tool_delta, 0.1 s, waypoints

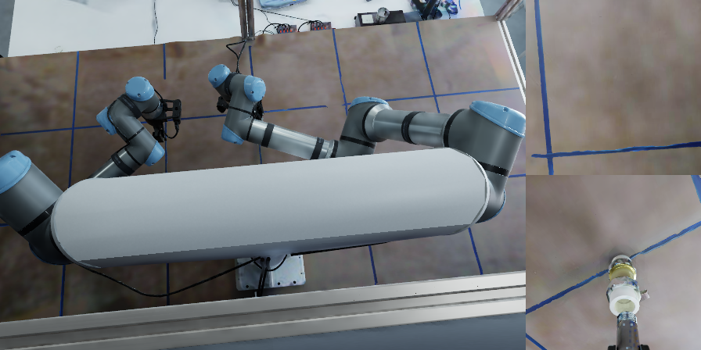R -24 1348 618, 43 88 -20, 43 0 90, 24. L -388 1310 590, 0 100 0, 2 0 -100, 75. Camera 1499, -1 95 30, 100 1 0

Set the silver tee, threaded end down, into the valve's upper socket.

R502497499500500500476 L500500500500500500501
